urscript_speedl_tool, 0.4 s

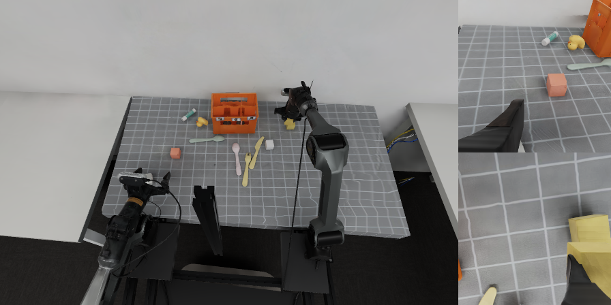R 266 859 646, 5 97 25, 99 -1 -16, 27. L -261 796 358, 20 36 91, 98 -7 -18, 100. Camera 941, 0 87 49, 100 -1 0

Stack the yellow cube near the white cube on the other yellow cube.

speedl(in_tool([0.039, 0.034, 0.003, 0.07, 0.04, -0.31]), a=5) # right
rq_move(255) # right
speedl(in_tool([0.000, 0.000, 0.000, 0.00, 0.00, 0.00]), a=5) # left
rq_move(0) # left
